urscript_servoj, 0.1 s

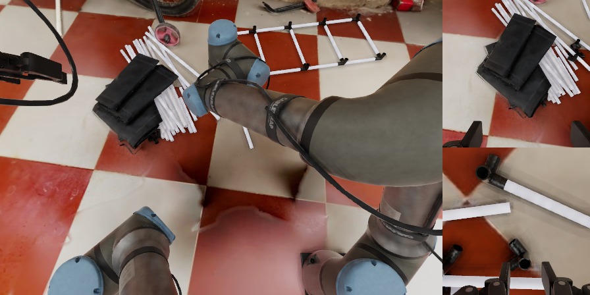R joints -49 -120 -93 -56 92 90, 573 15 62, 0 0 -100, -77 -64 0, 36. L joints -47 -53 -110 -86 72 40, 370 353 426, 47 -1 -88, 0 -100 1, 87. Camera 76 6 760, 41 0 -91, 1 -100 0
servoj([-0.8627, -2.0962, -1.6275, -0.9692, 1.5977, 1.5735]) # right
rq_move(151) # right
servoj([-0.8178, -0.9332, -1.9222, -1.5096, 1.2616, 0.6895]) # left
rq_move(1) # left

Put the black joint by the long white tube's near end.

servoj([-0.8637, -2.1286, -1.6399, -0.9273, 1.5979, 1.5728]) # right
rq_move(149) # right
